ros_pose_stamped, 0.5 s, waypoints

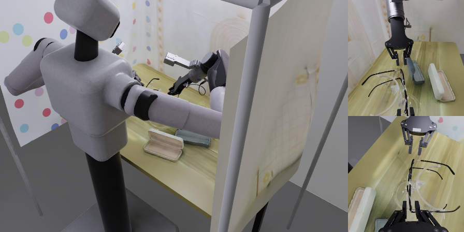R 369 -26 209, -18 65 -73, 90 42 15, 16. L 322 114 199, 32 -79 -52, -95 -29 -15, 17. Camera -521 -787 1060, 59 49 -65, 64 -77 0
right_pose: {position: {x: 0.3694, y: -0.0259, z: 0.2094}, orientation: {x: -0.479, y: -0.799, z: -0.252, w: 0.264}}
right_gripper: {position: 0.0157}
left_pose: {position: {x: 0.3216, y: 0.1141, z: 0.1991}, orientation: {x: 0.677, y: -0.549, z: 0.430, w: 0.236}}
left_gripper: {position: 0.0173}

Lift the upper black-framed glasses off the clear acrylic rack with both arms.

right_pose: {position: {x: 0.3624, y: 0.0022, z: 0.1750}, orientation: {x: -0.475, y: -0.803, z: -0.251, w: 0.256}}
right_gripper: {position: 0.0153}
left_pose: {position: {x: 0.3343, y: 0.0739, z: 0.1743}, orientation: {x: 0.675, y: -0.549, z: 0.433, w: 0.236}}
